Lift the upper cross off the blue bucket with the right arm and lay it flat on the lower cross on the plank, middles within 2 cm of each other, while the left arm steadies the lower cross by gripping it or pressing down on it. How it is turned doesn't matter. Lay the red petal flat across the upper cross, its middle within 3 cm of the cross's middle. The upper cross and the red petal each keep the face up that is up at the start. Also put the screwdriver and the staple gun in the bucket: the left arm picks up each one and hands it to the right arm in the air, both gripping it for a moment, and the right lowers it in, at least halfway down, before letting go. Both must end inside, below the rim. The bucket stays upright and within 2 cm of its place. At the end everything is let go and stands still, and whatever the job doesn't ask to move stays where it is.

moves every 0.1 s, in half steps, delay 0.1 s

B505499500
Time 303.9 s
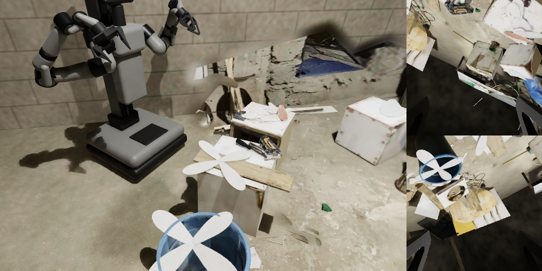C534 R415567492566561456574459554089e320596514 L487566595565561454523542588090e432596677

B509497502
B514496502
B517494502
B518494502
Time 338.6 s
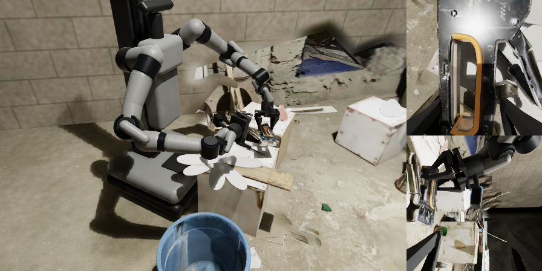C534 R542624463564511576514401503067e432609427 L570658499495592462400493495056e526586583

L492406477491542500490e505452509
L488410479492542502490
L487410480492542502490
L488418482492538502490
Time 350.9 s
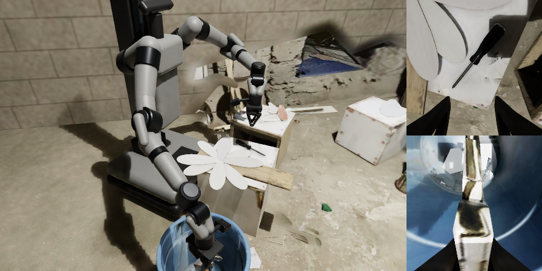C534 R495694355497599490573496432022e449603427 L552648495495599486515515598045e527579585

R496562514503498505490 L504508500503510496500
R488566502497500504490 L500510500504516498500
R478554494500500509490 L504508500503510496500
R477554499503500510490e505558504 L508512498501506497500e504540498
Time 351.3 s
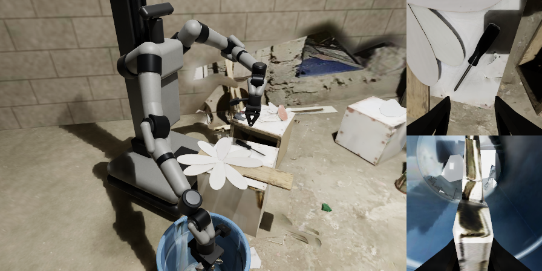C534 R497704358498600491574495433022e454611430 L551648496495599488524513596045e527582584

R479558495502500508490e506560506 L504516500503514496500
R482566496498500505490 L500516500503522494500
R485554497501498506490 L501514497503514496500
R479546495502500508490 L504514495503514496500
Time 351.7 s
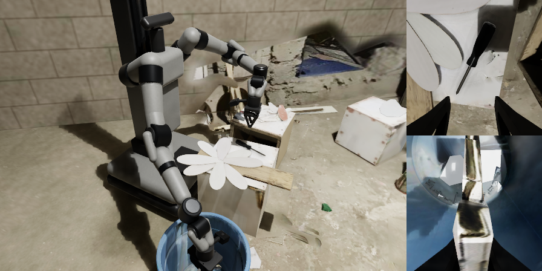C534 R496713358497600491574496433022e455621431 L551650496496599490534511594045e528588583

R481540494501500506490 L505514497503520494500
R481530490499502507490 L501514497503524494500e507510480
R479522491499500507490 L500514496502524495500e507502480
R480512493499500507540 L500512496503524494500
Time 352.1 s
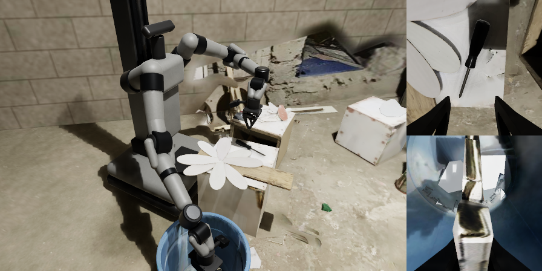C534 R497720358497600492574496433022e455627431 L551652496499600493547507588045e529592581

R479504491499500507540 L499512494503524494500
R480502493499500507534 L498512496504526495500
R475510500502500508514 L502514499504526495500
R471504505503500510500 L502512499506522494500e506486478
